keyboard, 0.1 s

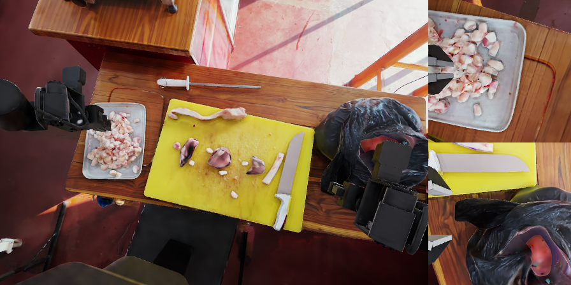R 347 548 -25, 25 96 14, 92 -19 -34, 54. L -356 653 178, 2 100 1, 99 -2 16, 10. Camera 734, 0 98 19, 100 0 0

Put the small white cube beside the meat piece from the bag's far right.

L> d14 s3 x1
